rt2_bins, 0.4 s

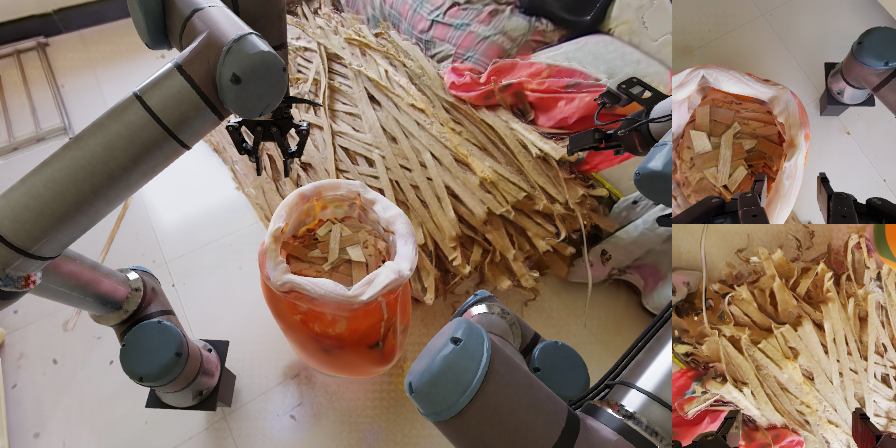R 379 -442 745, 51 1 -86, -4 100 -1, 88. L 285 173 750, -26 0 -96, 0 100 0, 44. Camera -150 50 1265, 53 0 -85, 5 -100 2

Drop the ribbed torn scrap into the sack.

1 128 128 128 128 128 128 0 128 128 128 128 128 128 128
